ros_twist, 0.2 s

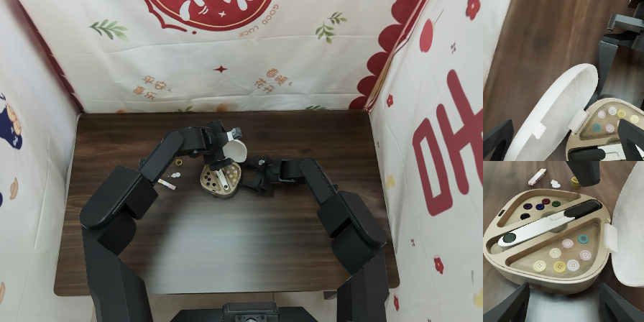R 544 -3 30, 14 87 -47, 99 -16 0, 60. L 601 46 120, 28 -52 -81, -95 -23 -19, 89. Camera 56 24 1254, 40 -2 -91, -2 -100 1

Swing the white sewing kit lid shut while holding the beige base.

right_twist: {linear: {x: 0.003, y: 0.003, z: 0.000}, angular: {x: 0.00, y: 0.00, z: 0.00}}
right_gripper: {position: 0.060}
left_twist: {linear: {x: -0.119, y: 0.029, z: 0.016}, angular: {x: 0.02, y: 0.00, z: 0.01}}
left_gripper: {position: 0.090}
